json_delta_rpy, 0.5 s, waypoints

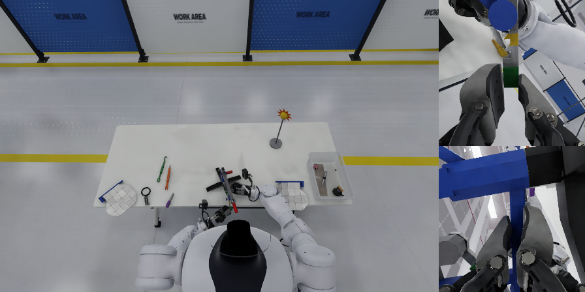R 467 33 64, 25 97 -7, -12 -4 -99, 13. L 339 14 43, 54 -82 20, -57 -17 81, 14. Camera -94 26 1335, 55 3 -84, 2 -100 -3

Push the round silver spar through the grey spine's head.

{"right": {"position": {"x": -0.2, "y": 0.0, "z": 0.0}, "rotation": {"roll": 0.1, "pitch": 0.0, "yaw": 0.1}, "grip": 0.19}, "left": {"position": {"x": -0.6, "y": -0.2, "z": -0.3}, "rotation": {"roll": 0.1, "pitch": 0.1, "yaw": 0.0}, "grip": 0.24}}
